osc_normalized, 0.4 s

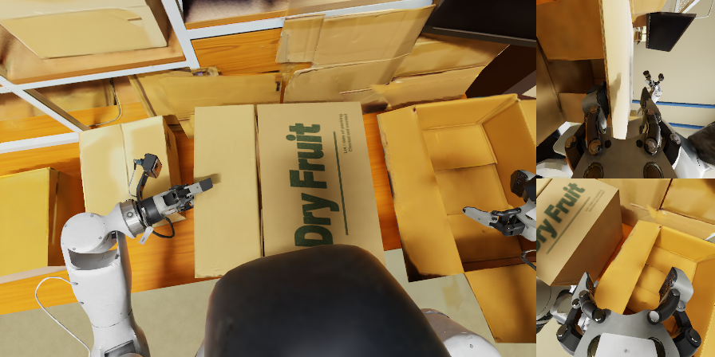R 253 -438 378, 75 33 -58, 40 -92 -1, 121. L 368 122 309, 30 -94 -17, -2 -18 98, 52. Camera 190 13 950, 27 -4 -96, -16 -99 0

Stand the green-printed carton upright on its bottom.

[0.000, 0.000, 0.000, 0.000, 0.000, 0.000, -1.00, 0.004, -0.051, 0.081, 0.079, 0.012, -0.032, 1.00]
